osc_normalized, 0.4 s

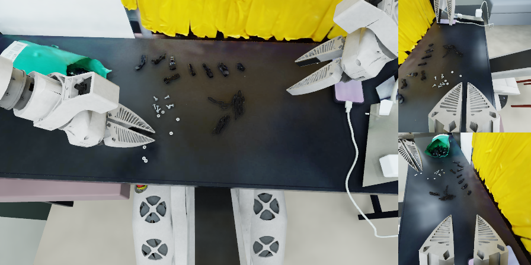R 554 -196 70, 19 46 -87, 92 -38 0, 69. L 433 140 39, 2 -56 -83, -100 -3 -1, 11. Camera 236 29 549, 37 0 -93, -3 -100 -1

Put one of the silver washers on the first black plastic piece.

[0.000, 0.000, 0.000, 0.000, 0.000, 0.000, -0.15, -0.045, 0.043, -0.046, 0.000, 0.000, 0.000, 0.78]
